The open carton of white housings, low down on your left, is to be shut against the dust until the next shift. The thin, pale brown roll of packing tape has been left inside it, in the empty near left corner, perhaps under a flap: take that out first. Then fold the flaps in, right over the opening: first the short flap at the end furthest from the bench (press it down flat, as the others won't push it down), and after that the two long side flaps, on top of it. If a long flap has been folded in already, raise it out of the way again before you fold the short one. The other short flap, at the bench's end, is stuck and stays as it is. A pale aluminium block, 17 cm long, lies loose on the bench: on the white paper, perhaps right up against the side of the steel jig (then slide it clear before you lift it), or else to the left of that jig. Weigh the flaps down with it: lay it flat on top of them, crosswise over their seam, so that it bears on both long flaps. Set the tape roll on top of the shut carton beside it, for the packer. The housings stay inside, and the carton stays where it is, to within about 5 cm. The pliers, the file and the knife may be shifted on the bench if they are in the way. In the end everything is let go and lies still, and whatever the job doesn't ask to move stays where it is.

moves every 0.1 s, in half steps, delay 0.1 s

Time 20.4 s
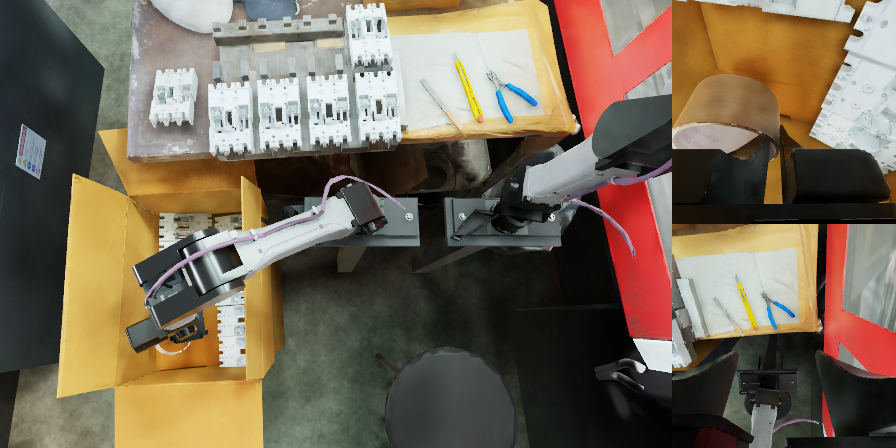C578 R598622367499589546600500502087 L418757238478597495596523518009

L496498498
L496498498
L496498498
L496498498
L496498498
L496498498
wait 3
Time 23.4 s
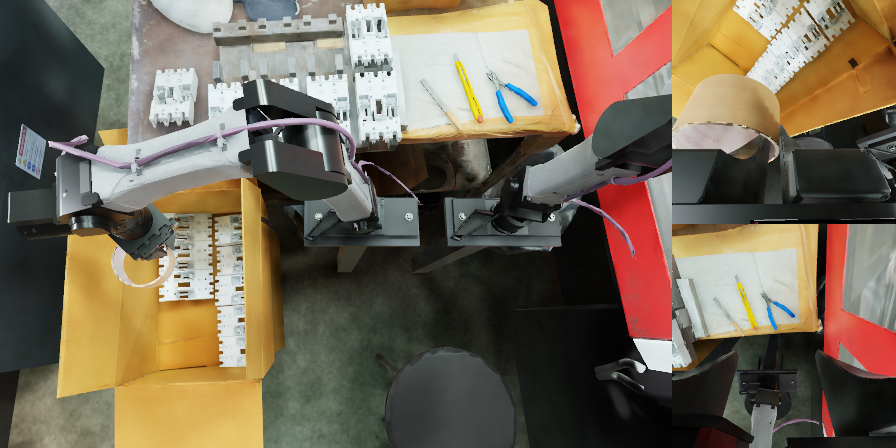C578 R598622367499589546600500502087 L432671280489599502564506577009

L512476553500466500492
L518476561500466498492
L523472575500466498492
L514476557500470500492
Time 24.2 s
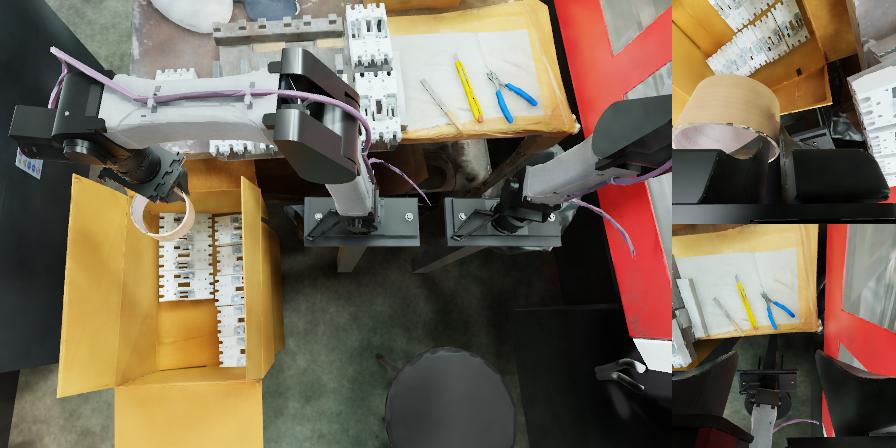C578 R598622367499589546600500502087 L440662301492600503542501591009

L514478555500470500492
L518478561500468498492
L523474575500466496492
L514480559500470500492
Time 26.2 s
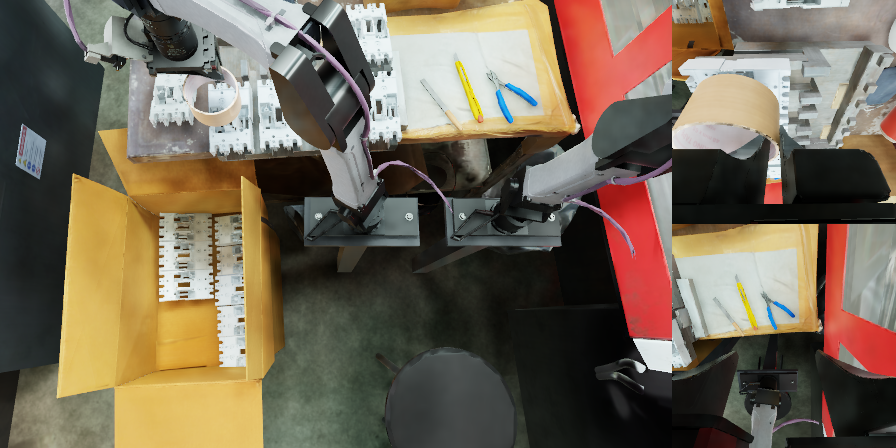C578 R598622367499589546600500502087 L451658348493599508491491599009

L506554502491498491492
L506552504491498493492
L508554501491498493492
L508554501491498491492
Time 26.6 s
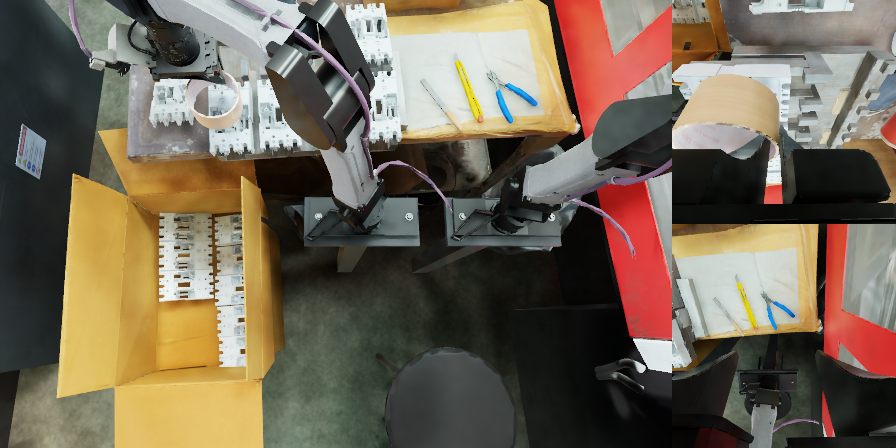C578 R598622367499589546600500502087 L451661349494599508490491599009

L508546501491498491492
L506540502491500493492
L506538502491500493492
L508538501491500493492
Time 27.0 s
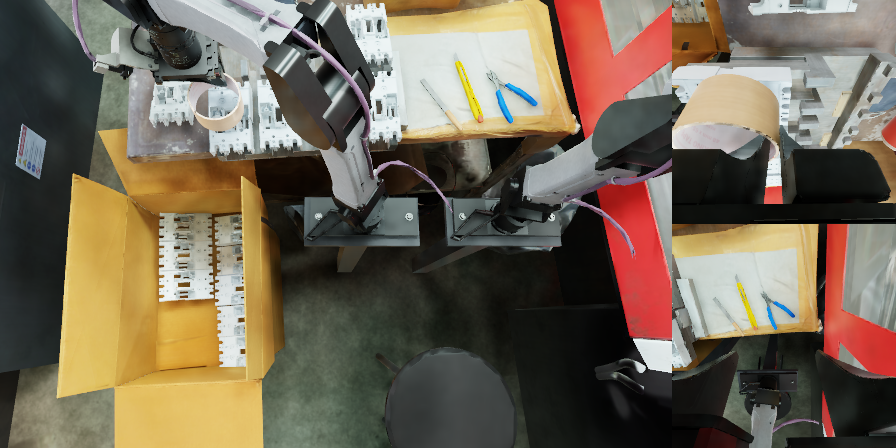C578 R598622367499589546600500502087 L451662349494599508489492599009

L508538501491500493492
L508536501491500493492
L506530500493500492492
L502520498496498496492
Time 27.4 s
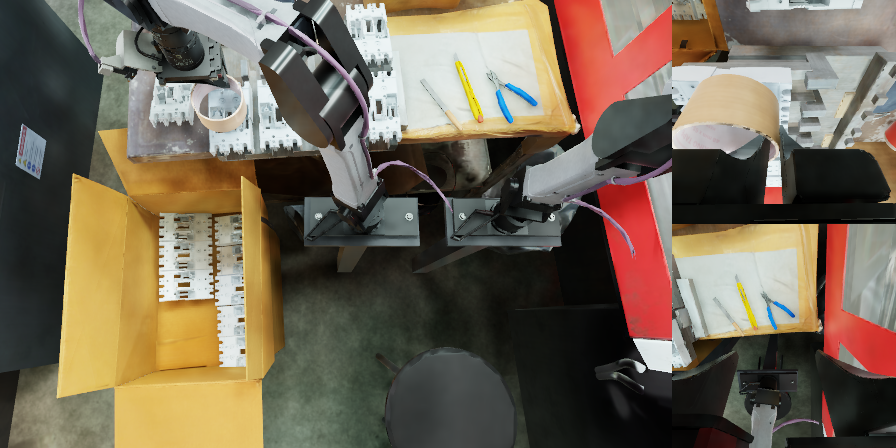C578 R598622367499589546600500502087 L452666349497600506490494599009

L500510498
L498506498
L498504498
L498504498
L498506498
L498504498
L500504498
L500504498
L498504498
L498504498
L500504498
L500504498498500500532
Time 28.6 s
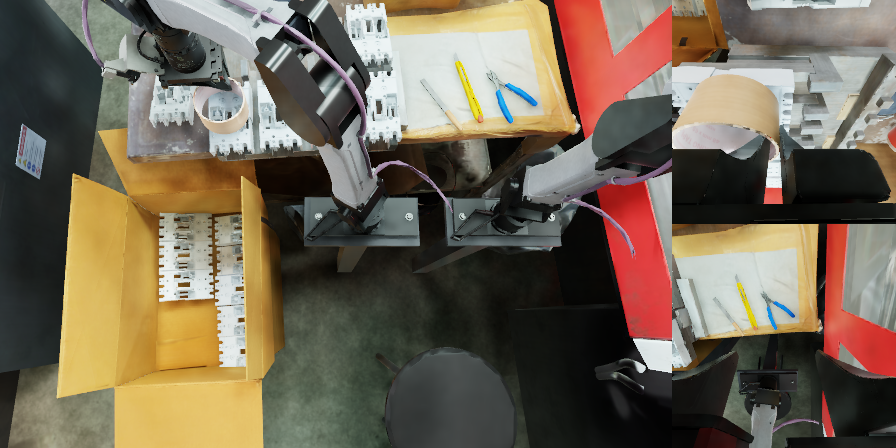C578 R598622367499589546600500502087 L453666349497600505489494599009

L500504498498500500532
L502500498498500498523
L500494500
L500494500
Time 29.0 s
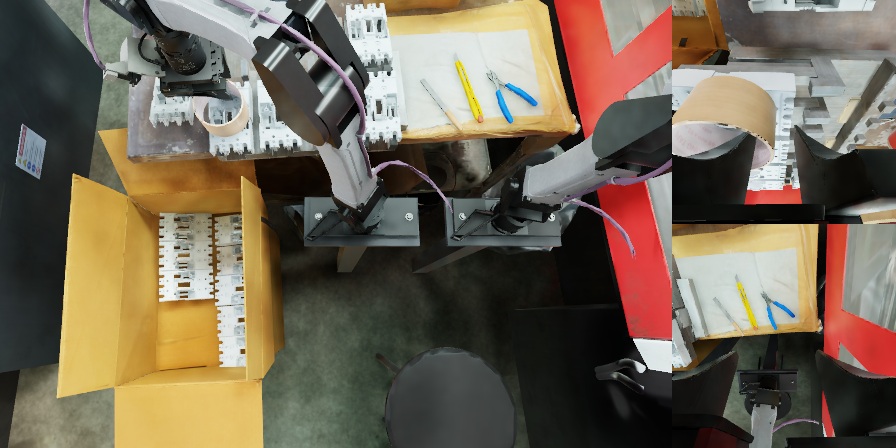C578 R598622367499589546600500502087 L452667349497600504488495599040

L500494500
L498494502
L498464502502502502510
L498434502502502502510
L490402501505502508496
L484388497507502510493
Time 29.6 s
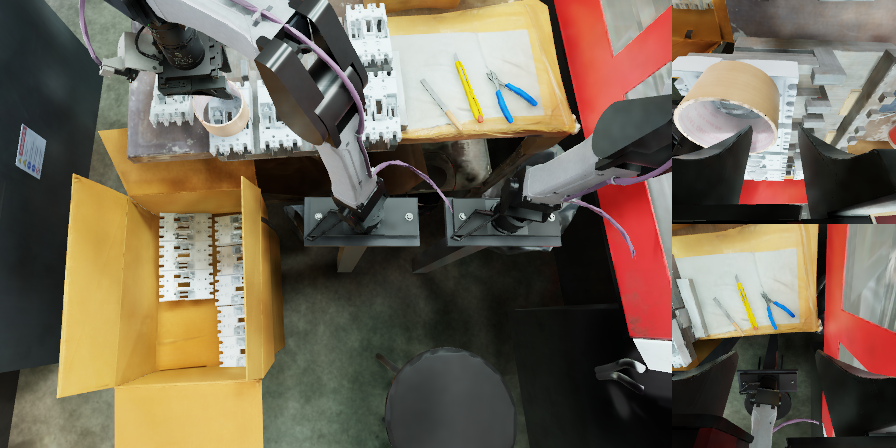C578 R598622367499589546600500502087 L453656348498600504488496599044

L468398472511502519478
L451414449516502527483
L463446448511502521490
L482456467509502515500
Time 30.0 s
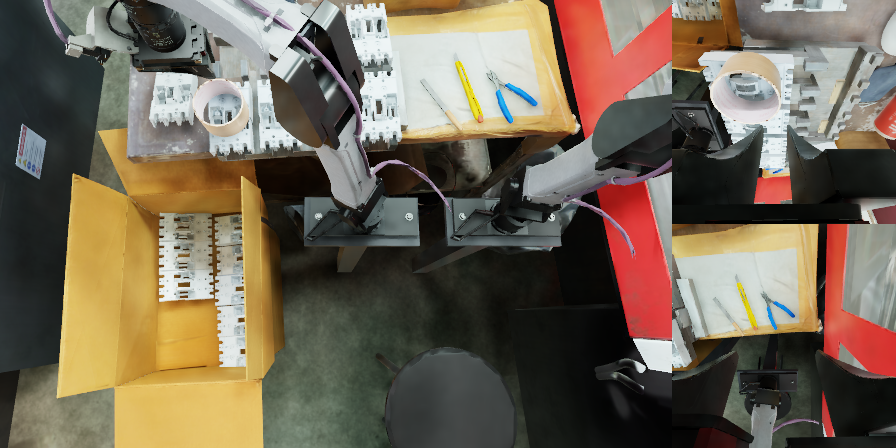C578 R598622367499589546600500502087 L448647343492599507488492599025

L497466486507504512500
L497474492507504510500
L498476494507502508500
L500476494507502508500
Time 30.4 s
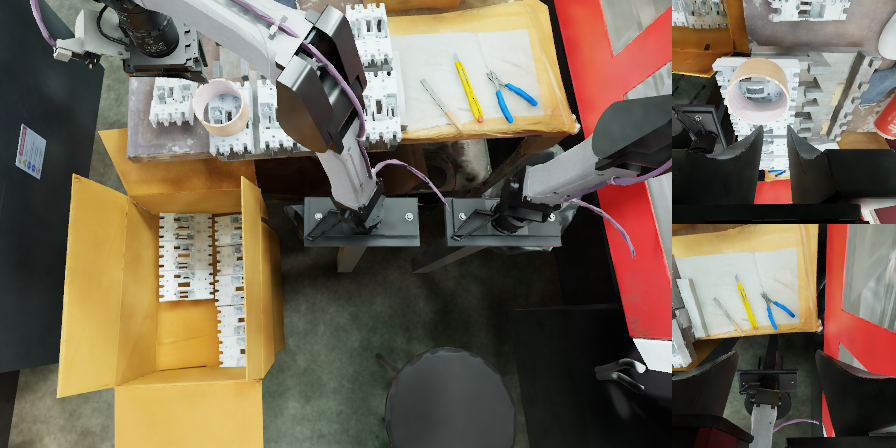C578 R598622367499589546600500502087 L448646342490599508490491599025

L498478494507500508500
L498484496504500506500
L498492500
hold
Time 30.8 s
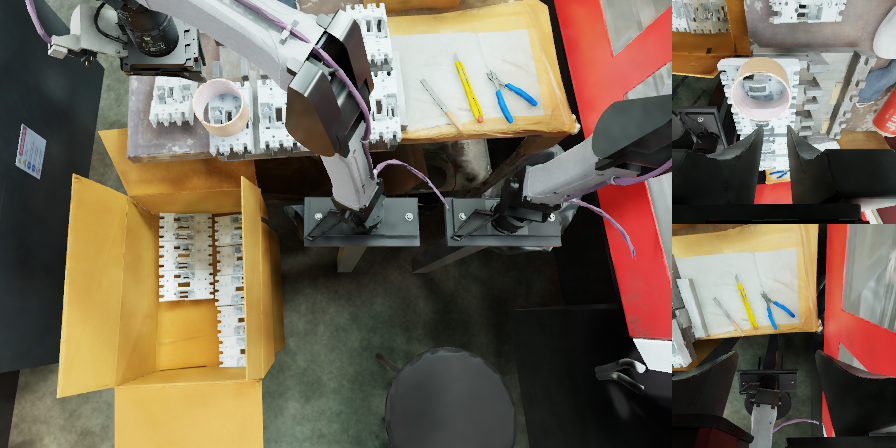C578 R598622367499589546600500502087 L448643341487599510490489599025

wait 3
L494502500
L486508493502496498500
L471516482504490498500
L456528469506484496500
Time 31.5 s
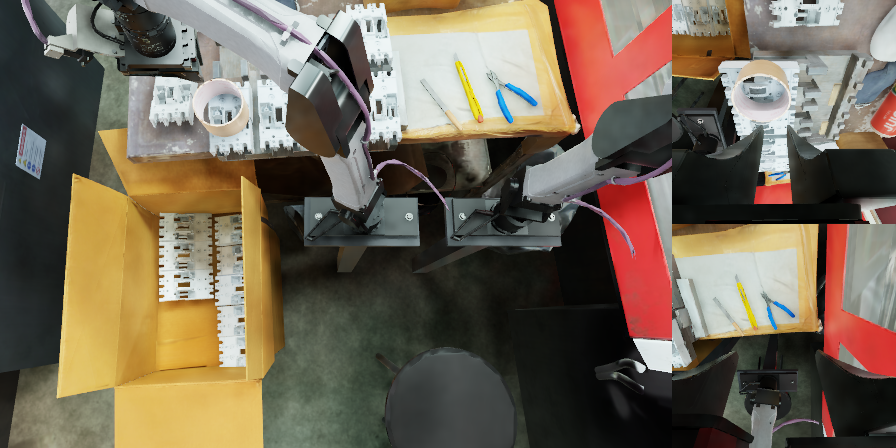C578 R598622367499589546600500502087 L445643340484598511488487598025

L445542456508480493500
L436560438507478487500
L433578420509474483500
L432590404511470481500
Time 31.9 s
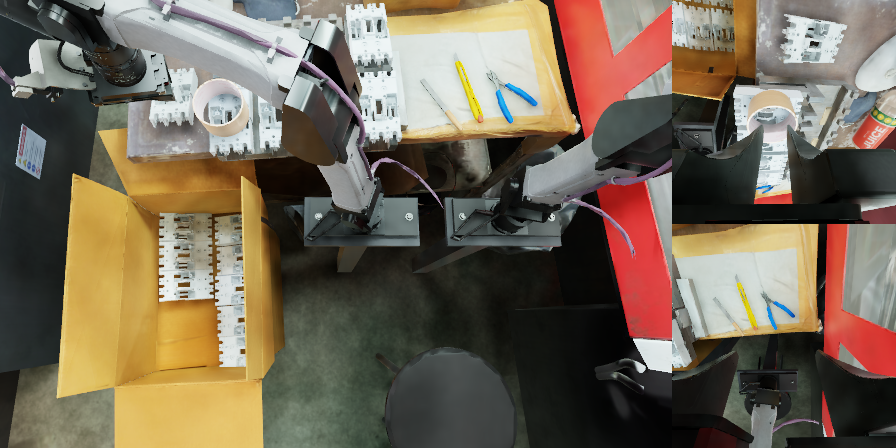C578 R598622367499589546600500502087 L432646329479597514474480594025

L434594386515468483500
L437598370517466487500
L448604351521464489500
L463608336523462488500
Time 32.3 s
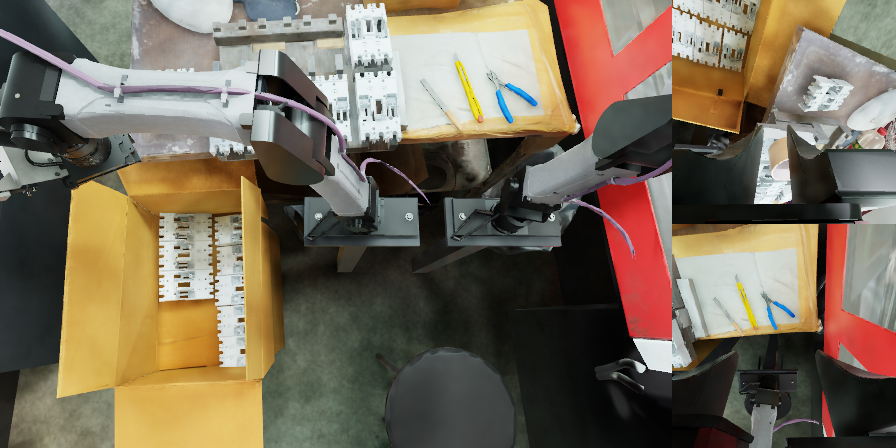C578 R598622367499589546600500502087 L417657305474595516452472583025

L480612325525462490500
L500614316526460494500
L522616312526460498500
L546616311526460502500
